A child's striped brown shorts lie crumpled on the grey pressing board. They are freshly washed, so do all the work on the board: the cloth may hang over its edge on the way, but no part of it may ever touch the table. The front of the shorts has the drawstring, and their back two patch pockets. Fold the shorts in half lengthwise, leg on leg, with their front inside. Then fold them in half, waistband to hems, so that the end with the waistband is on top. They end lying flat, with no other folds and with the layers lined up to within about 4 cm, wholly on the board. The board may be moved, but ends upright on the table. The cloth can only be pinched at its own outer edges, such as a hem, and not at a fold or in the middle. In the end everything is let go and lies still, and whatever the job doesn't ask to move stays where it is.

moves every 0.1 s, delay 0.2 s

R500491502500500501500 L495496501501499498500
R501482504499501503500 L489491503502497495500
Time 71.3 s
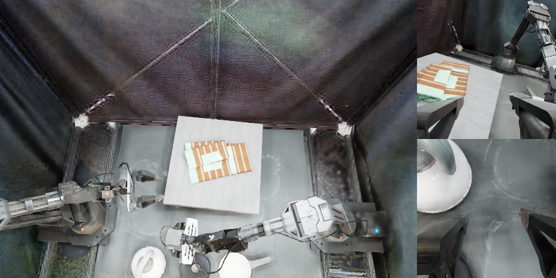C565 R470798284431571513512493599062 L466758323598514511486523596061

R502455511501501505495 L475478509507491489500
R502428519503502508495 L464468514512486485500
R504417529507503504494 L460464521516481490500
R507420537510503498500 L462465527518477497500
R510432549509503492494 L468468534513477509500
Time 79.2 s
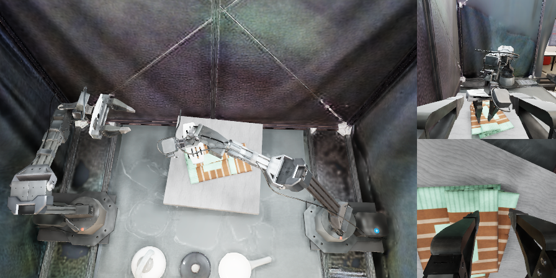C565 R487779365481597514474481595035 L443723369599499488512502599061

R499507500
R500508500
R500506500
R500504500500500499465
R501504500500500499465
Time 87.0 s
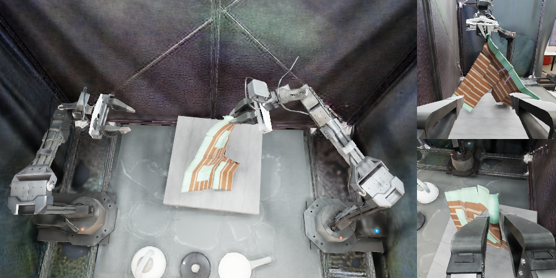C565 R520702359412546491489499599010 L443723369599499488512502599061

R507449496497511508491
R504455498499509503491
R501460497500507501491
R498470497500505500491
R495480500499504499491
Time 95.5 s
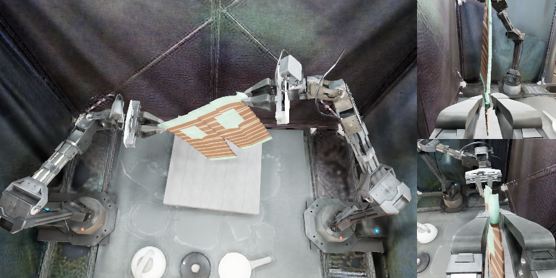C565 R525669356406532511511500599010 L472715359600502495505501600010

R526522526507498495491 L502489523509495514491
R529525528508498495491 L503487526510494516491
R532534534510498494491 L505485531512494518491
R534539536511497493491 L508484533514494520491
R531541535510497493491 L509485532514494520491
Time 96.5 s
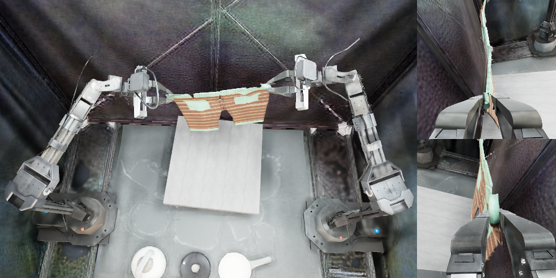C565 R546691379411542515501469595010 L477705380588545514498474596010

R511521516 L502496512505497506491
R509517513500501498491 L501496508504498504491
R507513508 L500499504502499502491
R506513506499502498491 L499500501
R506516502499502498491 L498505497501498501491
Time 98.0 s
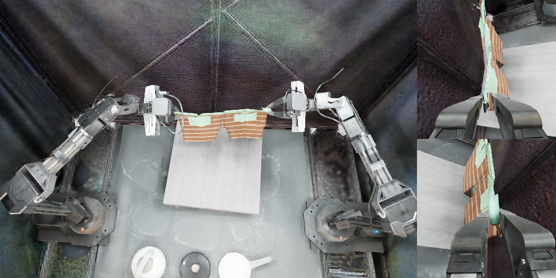C565 R550716374418554521498461592010 L480719373573564526499464593010

R506546446501505487491 L496539447504495512491
R505548440502504488491 L496541441505496512491
R505550436503504489491 L497543437505497511491
R505551434504501492491 L497545435506499507491
R504551433505499495491 L497546434507501504491
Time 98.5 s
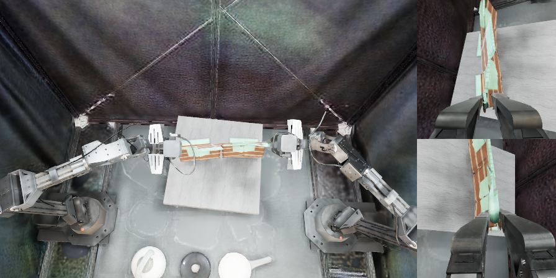C565 R551734347430566528501461592010 L481737346559574532496463593010

R504555444508498496491 L497549444509502502491
R503558452510497497491 L498552453511502501491
R502557468512497497491 L498552470512502501491
R502554480513498497491 L498551481512502502491
R502547492512498496491 L498545490510502502491
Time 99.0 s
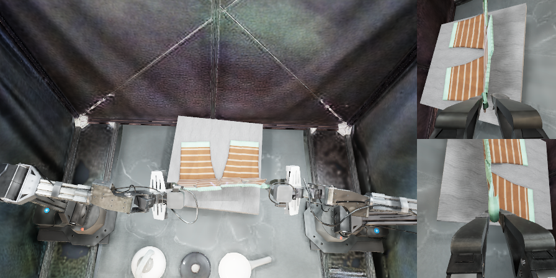C565 R552753322433567532503458591010 L480755321555574538496457590010

R502542496511498496491 L498539496509501502491
R502532500508499496491 L498528499507502502491
R502524501506499496491 L498520501505502502491
R502516502504499496491 L497511502504501501491
R503512502503499497491 L497508502
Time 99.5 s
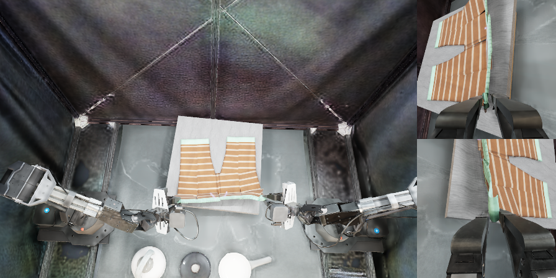C565 R552769316433562540502448585010 L480772315555570546497447585010

R503509502502500497491 L497506501
R503508502502500497491 L497505502
R503508502502500497491 L497505503
R503508502502500497491 L497505502
R502506501 L497504502
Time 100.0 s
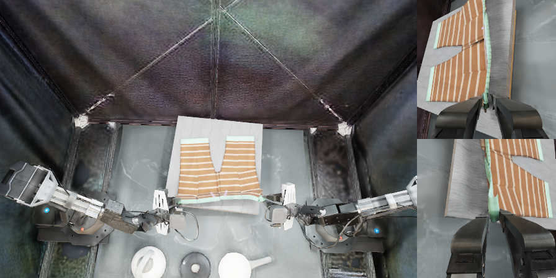C565 R552771316433562541501446584010 L480774315555569547497446584010

R502504501 L498503501
R501503501
R501501501
hold
hold
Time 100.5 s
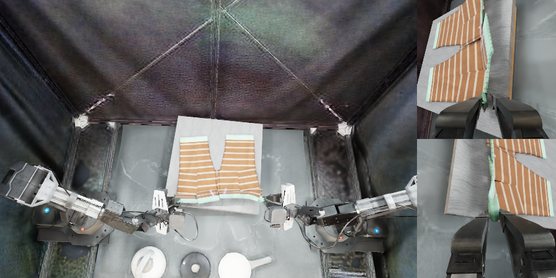C565 R552773316434563541500445583010 L479775316555569548498444583010

hold
R500500501500500500528 L500500500499500500526
R500501501500500500528 L500500500499500500526
R500500500500500500521 L500499500500500500520
R499499500500500500505
hold
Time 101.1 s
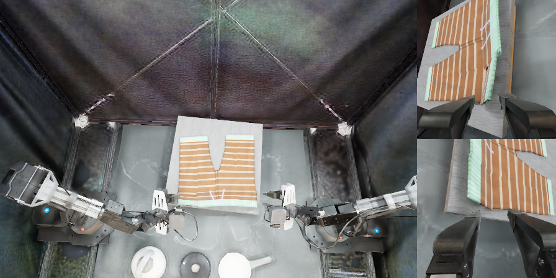C565 R553773316435563542500445583034 L479775315555569547498445583032

R499498500
R499498499
R500495500500500502500 L494494502500501498500
R502492500499499504500 L486491503499501497500
R506485502494505508500 L467482508497501497500
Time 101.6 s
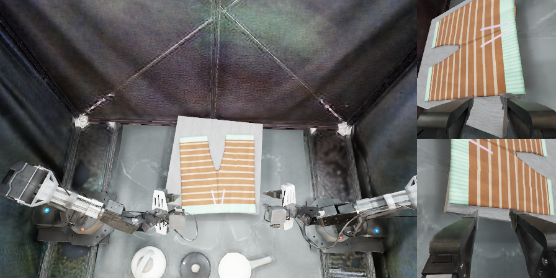C565 R553773317435563542500445583037 L479775315555569547498445583034

R510480505490511511500 L451476513495500498500
R509480510483522510500 L444478519492497505508
R506481513479529508500 L445482523489495512508
R501482516477534505500 L448487527486492516510
R499485519478536503500 L452486526483491515507
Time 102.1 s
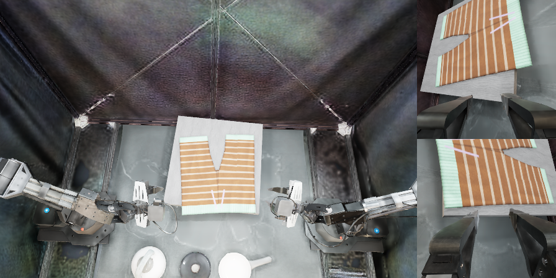C565 R556767319435562544521458589037 L462767320554572543501449586039

R498487520478538502500 L455484524480490510510
R497488520479539502500 L457482523478490507507
R495490519480539502500 L459482522478488501509
R495491519481538501500 L461482522479486497506
R494491518483536501500 L465482521482485492507
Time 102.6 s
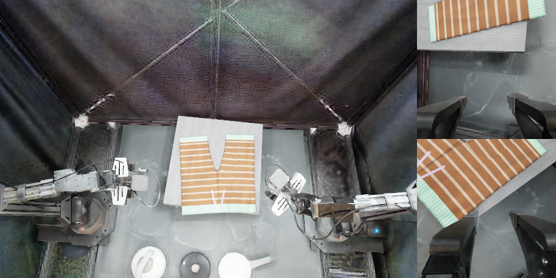C565 R556762326456574551565486575037 L442762331534590529502469595052

R495491517484535502500 L467483521484484489500
R494492516485533502500 L470482520489483484500
R494493515486532502500 L472482520493482482500
R495493513490523502500 L478484518497484483500
R496493510494515502500 L483487516500486485500
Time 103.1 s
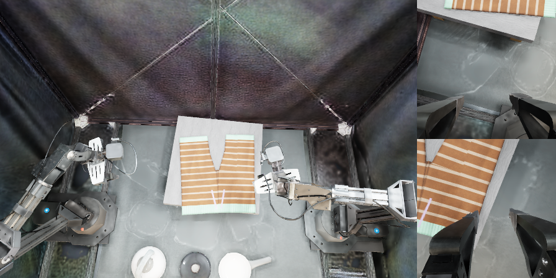C565 R554760333484587546595502530037 L425757340538592513480495598060

R497494507498507502500 L490491511501491488500
R497494505500504502500 L495495507500494491500
R498495503 L499498504500497494500
R499495502 L502499502499499496500
R499495502 L503500501
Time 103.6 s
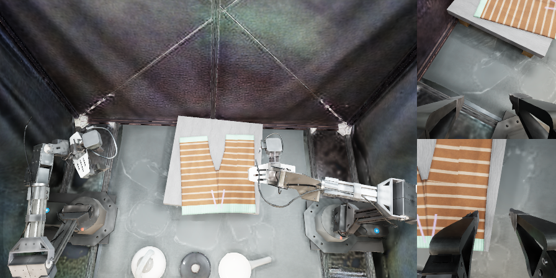C565 R552760337493591540600504507037 L416752346551583522460500592060

R500494502 L503500501
R500495502 L503500502
R500496501 L503500502
R500496501 L502501502
R500497501
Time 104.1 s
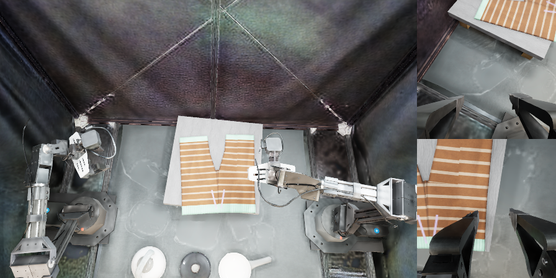C565 R552759337493591541600505506037 L416751346552582522460501592060

R500497500
hold
hold
hold
hold
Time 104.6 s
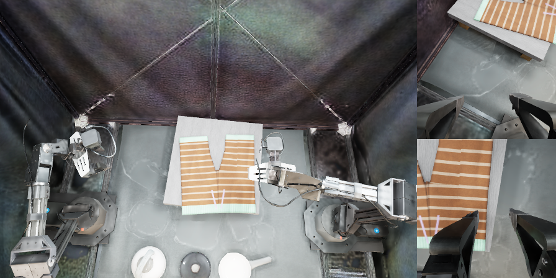C565 R552758338492591541600506506037 L416751347553582522460502592060

R492501502500500498500
R484503504499500497500
R462509508499500494500
R445513512498501493500
R435515514499501494500
R431515514499501496500
R431515513
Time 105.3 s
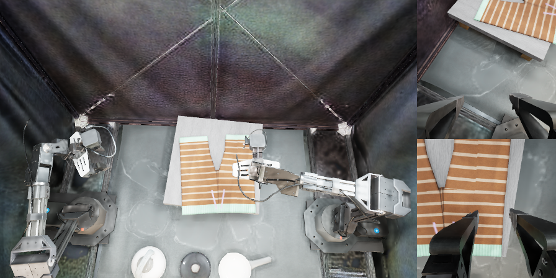C565 R541760340497591540600501504037 L416751347553582522460502592060

R431514513
R431517509500500501500
R431519506500499502500
R431522499501498504500
R431523492501497504500
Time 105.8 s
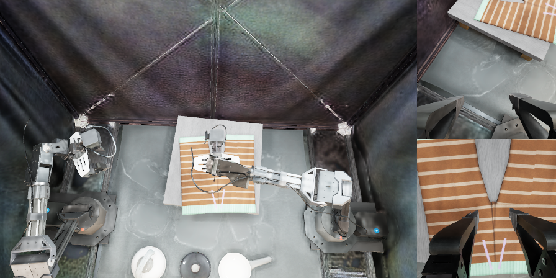C565 R508767348501592540600498502037 L416751347553582522460502592060

R442522486501496504500
R454520484500496504500
R469512486500496504500
R480507489500497503500
R489499492500497502500
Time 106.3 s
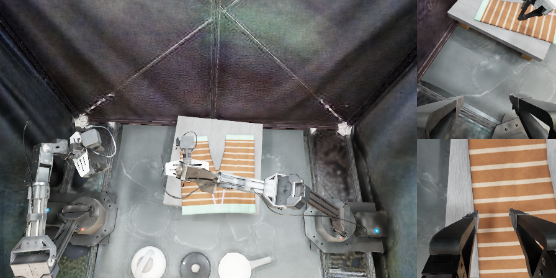C565 R484779347496591541600503504037 L416751347553582522460502592060

R493496493
R496495493
R497494494
R498494494
R498494494
